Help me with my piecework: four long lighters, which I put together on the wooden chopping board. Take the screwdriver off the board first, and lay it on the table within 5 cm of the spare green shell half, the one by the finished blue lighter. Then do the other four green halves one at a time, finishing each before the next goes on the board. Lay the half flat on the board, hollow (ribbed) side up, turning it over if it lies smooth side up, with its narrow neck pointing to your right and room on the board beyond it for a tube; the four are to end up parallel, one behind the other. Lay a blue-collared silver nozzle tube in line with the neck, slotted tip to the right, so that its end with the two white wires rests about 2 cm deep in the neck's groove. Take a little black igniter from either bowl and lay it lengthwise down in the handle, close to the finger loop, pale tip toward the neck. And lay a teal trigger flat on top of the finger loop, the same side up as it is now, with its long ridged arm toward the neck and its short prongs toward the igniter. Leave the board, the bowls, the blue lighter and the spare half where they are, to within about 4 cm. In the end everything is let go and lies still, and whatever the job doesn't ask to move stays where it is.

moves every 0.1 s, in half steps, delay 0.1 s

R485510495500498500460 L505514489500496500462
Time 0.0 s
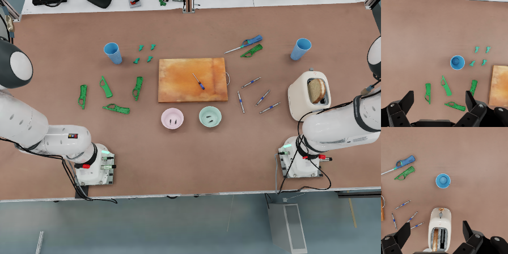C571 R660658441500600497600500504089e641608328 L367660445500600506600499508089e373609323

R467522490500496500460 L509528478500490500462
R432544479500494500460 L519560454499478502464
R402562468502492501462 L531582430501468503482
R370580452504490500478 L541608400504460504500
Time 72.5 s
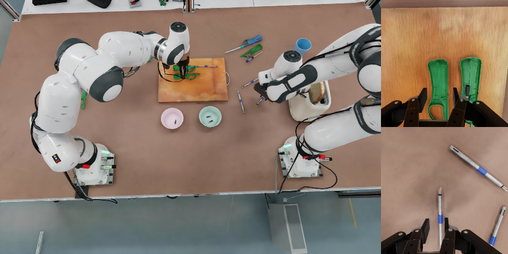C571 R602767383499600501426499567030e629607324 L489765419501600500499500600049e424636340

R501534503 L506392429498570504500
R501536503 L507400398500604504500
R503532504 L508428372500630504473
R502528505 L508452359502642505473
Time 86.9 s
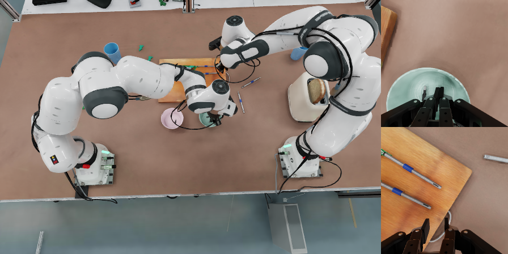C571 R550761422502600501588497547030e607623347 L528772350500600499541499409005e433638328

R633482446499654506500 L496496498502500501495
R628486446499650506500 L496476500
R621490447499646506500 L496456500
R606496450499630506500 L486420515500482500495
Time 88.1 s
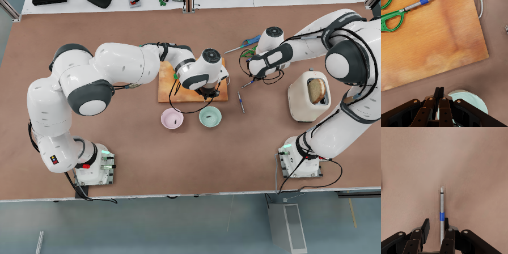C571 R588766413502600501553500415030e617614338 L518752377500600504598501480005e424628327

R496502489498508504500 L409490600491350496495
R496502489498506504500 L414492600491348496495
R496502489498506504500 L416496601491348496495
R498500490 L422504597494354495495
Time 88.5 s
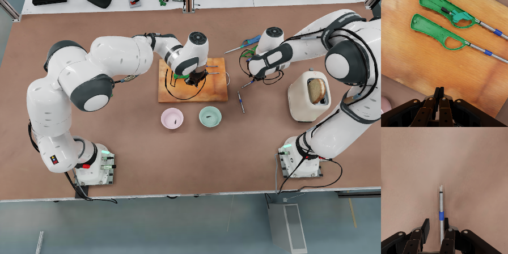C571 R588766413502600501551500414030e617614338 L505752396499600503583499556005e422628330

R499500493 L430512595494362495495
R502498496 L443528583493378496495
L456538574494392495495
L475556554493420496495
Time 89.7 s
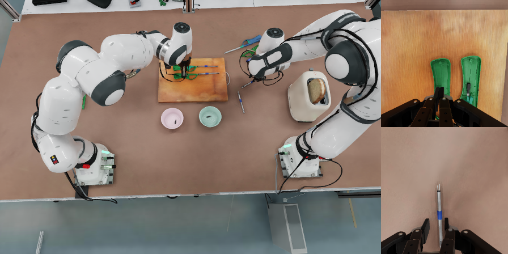C571 R588766412501600500550500413030e617614338 L490764418497600502499498600005e427637337

L504502496495496493495
L502502496496498496495
hold
hold
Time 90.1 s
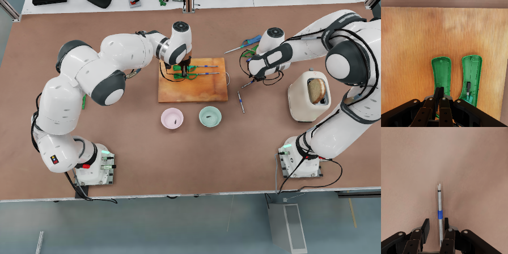C571 R588766412500600500550500413030e617614338 L490764418499600501496499600005e427637338

hold
hold
hold
hold
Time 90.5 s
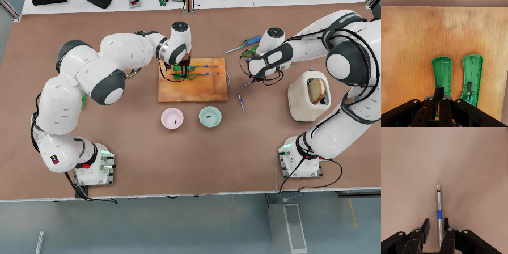C571 R588766412500600500550500413030e617614338 L491764418500600500496500600005e426637338

hold
hold
L497506501
L495512502500504500495
L495512502
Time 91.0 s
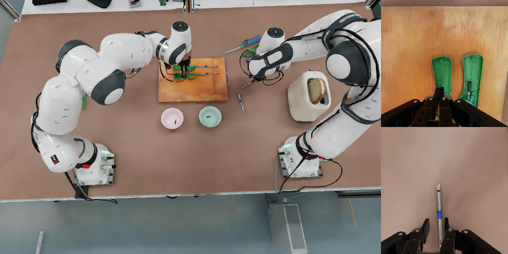C571 R588766412500600500550500413030e617614338 L490765418500600500497500600005e426637338

L496512500
L497508501
L500504500
hold
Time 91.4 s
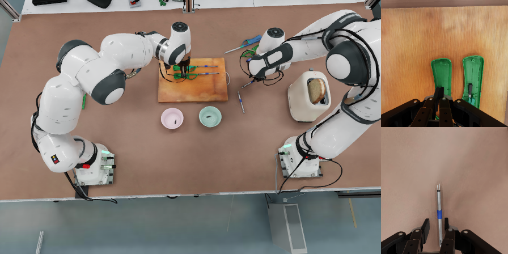C571 R588766412500600500550500413030e617614338 L490766418499600499499501600005e426637338

hold
hold
hold
L498502499500498500514
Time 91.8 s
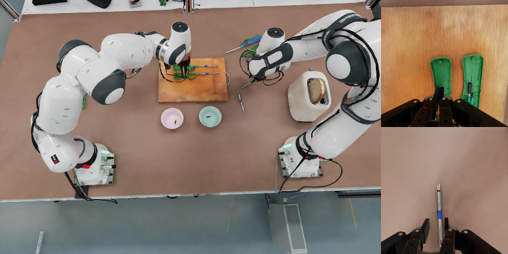C571 R588766412500600500550500413030e617614338 L490766418500600499499501600005e426637338

L498502499500498500509
L498500499500500500509
hold
L500480500
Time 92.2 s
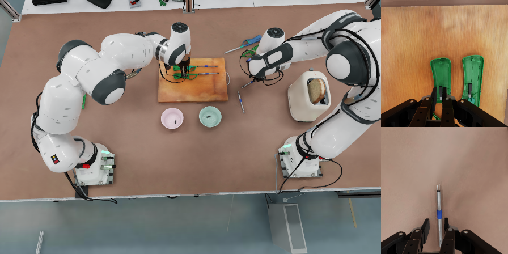C571 R588766412500600500550500413030e617614338 L490766418500600500499500600014e426637338

L500460500
L491422504500508500500
L482386509500516500500
L448384523499544502521
L415394536500568504521
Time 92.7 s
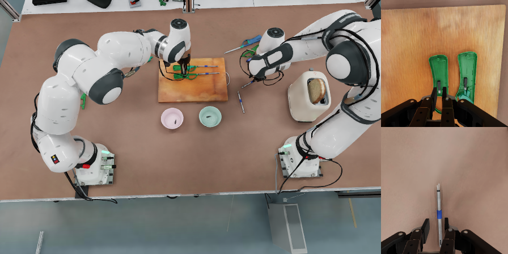C571 R588766412500600500550500413030e617614338 L491759420502600501504499600014e424635338

L378430551499596506519
L392460537499578506505
L383482537499588506500
L415488518498566508500
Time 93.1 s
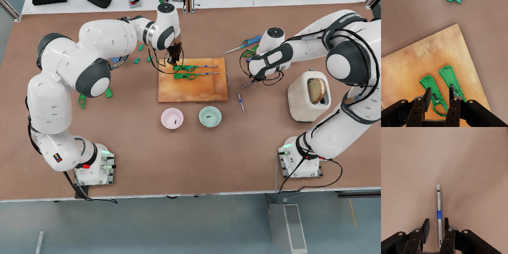C571 R588766412500600500550500413030e617614338 L478750429503600501542498591035e416629340

L406488527501584507500
L428484518501566507500
L408482532502584505500
L423480524502566505500
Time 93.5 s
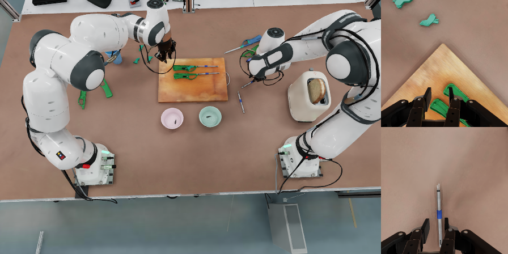C571 R588766412500600500550500413030e617614338 L466751434502600500573499568035e411629343

L401478537500588504500
L385478545502602505500
L404480535502584505500
L399486536502584505500
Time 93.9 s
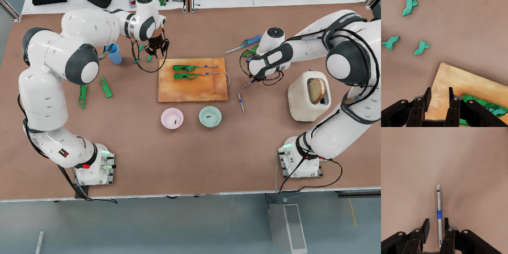C571 R588766412500600500550500413030e617614338 L454751442502600500595498531035e406628347

L399490536502588505500
L412520532502584505500
L421550527502572505500
L448572519501548507500
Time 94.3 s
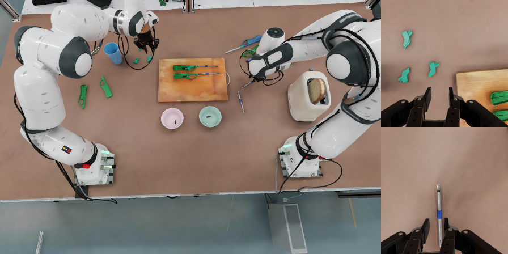C571 R588766412500600500550500413030e617614338 L440752448503600500599497489035e400629351

L470588512501530507500
L489576508501516507500
L496560507502510505500
L498530508502506505500
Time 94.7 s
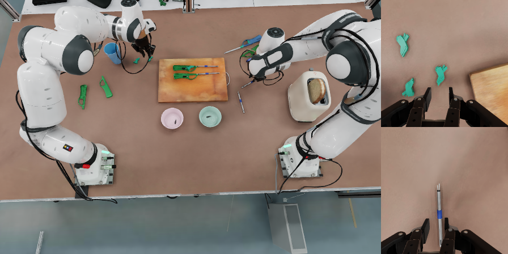C571 R588766412500600500550500413030e617614338 L435764449502600499597498475035e399632355

L495508511502506505500
L494496513502504505500
L493492514502504505500
L494492513502504505500
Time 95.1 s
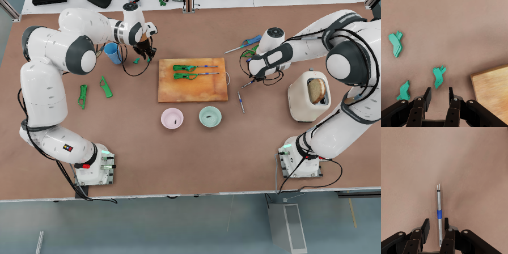C571 R588766412500600500550500413030e617614338 L435767448502600499597498474035e400634357

L494492513502504505500
L495494511
L496496504
hold
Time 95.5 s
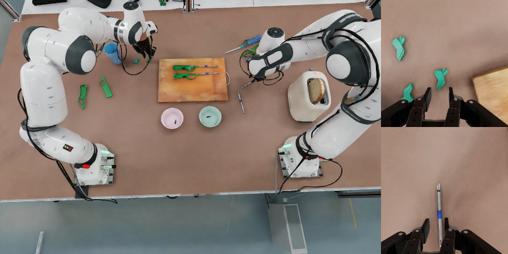C571 R588766412500600500550500413030e617614338 L435766450501600500596499472035e400634357

L497502496
L500502496
hold
hold
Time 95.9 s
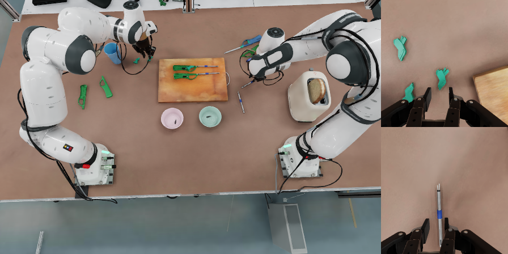C571 R588766412500600500550500413030e617614338 L434766450500600500596500471035e399634357

hold
hold
hold
hold
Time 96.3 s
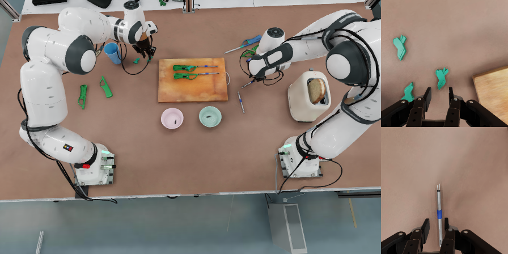C571 R588766412500600500550500413030e617614338 L434766450500600500596500472035e400635357

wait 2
L503516508500504500500
L506532514500506500500
L506542514500506500500
L506548514501506498500
L504536511
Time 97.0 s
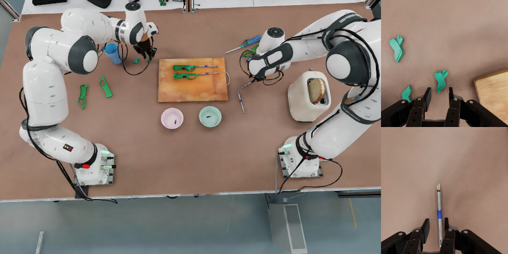C571 R588766412500600500550500413030e617614338 L435769450499600499596501472035e400637359

L503520513504506497500
L503506513504506497500
L504498511504506497500
L502496510504506497500
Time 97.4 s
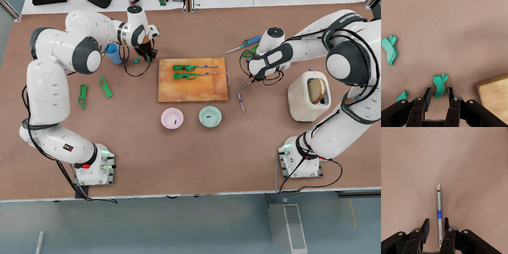C571 R588766412500600500550500413030e617614338 L435773451499600498596501471035e401639361

L501498507504504497500
L500500504
hold
L500502500501502498466
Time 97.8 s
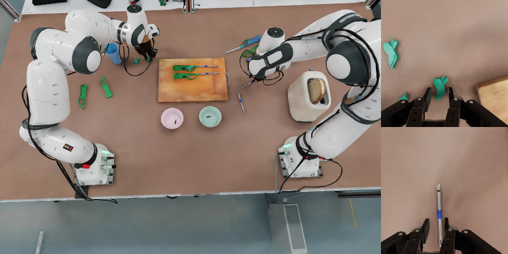C571 R588766412500600500550500413030e617614338 L435773452499600499595501470035e401639361

L500502496501502498466
L500502496500500500468
L501502494500500500485
L499500493498500499485
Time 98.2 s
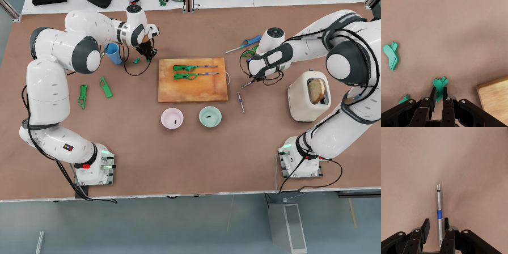C571 R588766412500600500550500413030e617614338 L435773453500600500595500469016e401639361

L499500493498500499485
L499482493
L499464493
L508426488498490499490
L517388484498480499490
L549368464498444499490
L581362447497412501490
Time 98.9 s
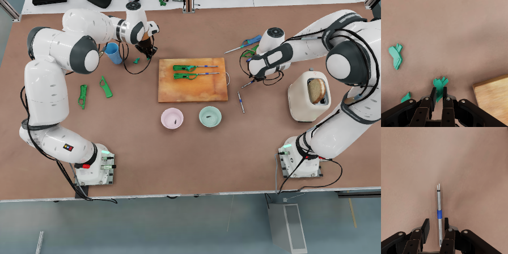C571 R588766412500600500550500413030e617614338 L437767453500600501596500474016e401637359

L611388426497384501490
L622418418496374500490
L591452434496402500490
L588472437496396500490
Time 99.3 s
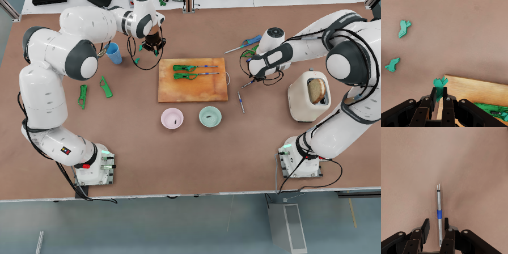C571 R588766412500600500550500413030e617614338 L453752446500600502597499525016e405630350

L585480442496388500490
L564482454496406500490
L584484448496398500490
L596484448496388500490
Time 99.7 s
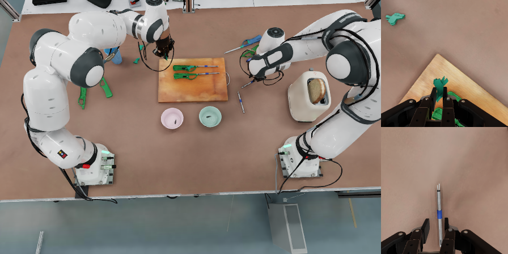C571 R588766412500600500550500413030e617614338 L466751438500600502574499567016e411630345

L579486459496408500490
L593492457497400501490
L607498456497386501490
L616508456497376501490
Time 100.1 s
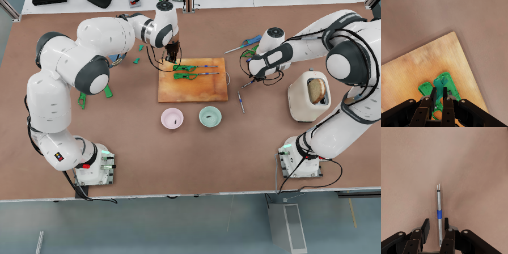C571 R588766412500600500550500413030e617614338 L477750431501600501540499592016e416630341

L624516455496376503490
L614530461496392503490
L598540471496406503490
L567552487499434502490
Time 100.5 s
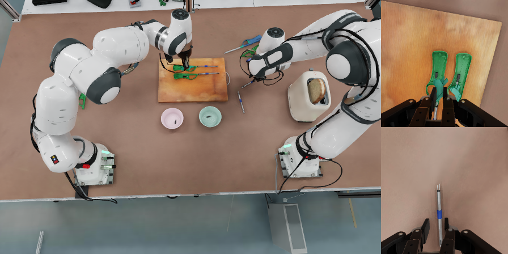C571 R588766412500600500550500413030e617614338 L492752422501600501481500598016e424634337

L544560497499454502490
L528550507499472502490
L521538513500482500490e539544493
L520516514501488498490e530532488
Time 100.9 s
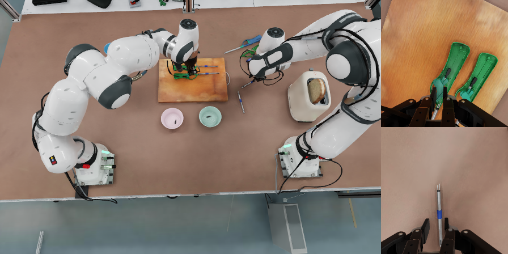C571 R588766412500600500550500413030e617614338 L499763419499600499455501589016e431641337

L520500514503492499490
L524490510
L523486507
L521486506
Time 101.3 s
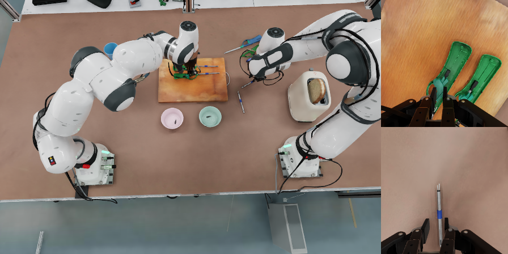C571 R588766412500600500550500413030e617614338 L499766420499600499452500588016e433644336

L520488505
L516492504
L509496500
L504500497
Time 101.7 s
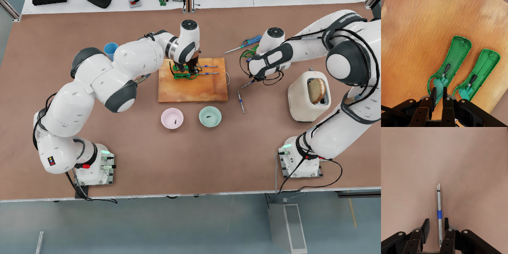C571 R588766412500600500550500413030e617614338 L501764421500600500451500587016e434644335

hold
hold
hold
hold
